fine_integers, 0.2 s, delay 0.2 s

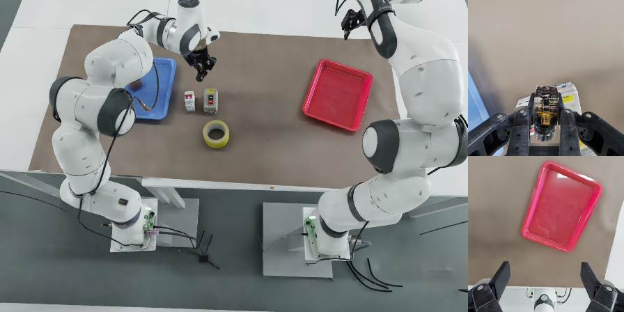R 547 -411 386, -3 -1 -100, 2 -100 1, 88. L 585 146 121, -2 -3 -100, -21 -98 4, 29. Camera -183 -6 1142, 35 0 -94, 4 -100 2
54718,-41053,38634,31319,361,-417,8817,58548,14599,12061,30896,-3352,-316,2867

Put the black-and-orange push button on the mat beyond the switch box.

54716,-41054,38637,31319,360,-417,8810,57982,8917,11703,31366,-2006,27,16
